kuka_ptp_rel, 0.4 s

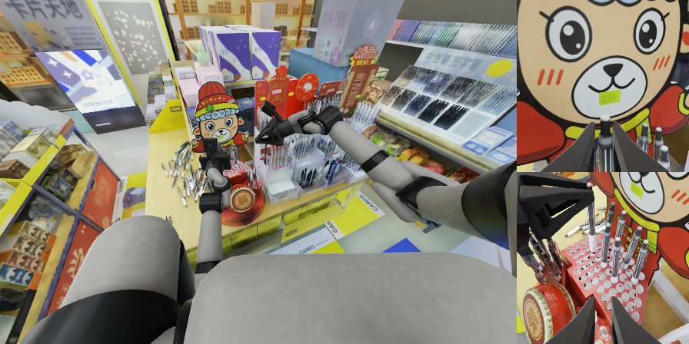R joints -34 25 -28 -102 16 36 -58, 579 46 332, 12 84 -53, 99 -15 -1, 11. L joints 25 2 -1 -131 -5 11 -2, 578 201 301, 99 5 10, 5 -100 -1, 11. Torso joints 709. Base. Camera 64 63 676, 71 -3 -71, -2 -100 2

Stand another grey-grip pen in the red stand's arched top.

R: GRIP(11.1)
L: PTP_REL {A1 0.28, A2 -0.09, A3 0.26, A4 1.74, A5 0.00, A6 -2.01, A7 -0.09}
L: GRIP(0.0)
